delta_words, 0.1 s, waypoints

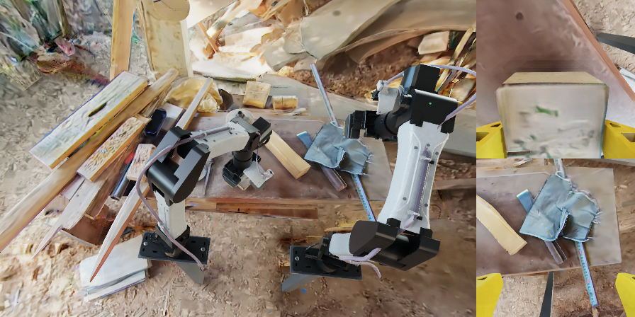R 355 587 426, 6 89 45, 99 -2 -11, 94. L 25 844 428, 0 100 -1, -66 -1 -75, 67. Camera 893, 1 86 50, 100 -2 0

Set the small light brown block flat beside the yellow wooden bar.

R right 0 L left 8 down 19 away 2 tipaway 0 close 41
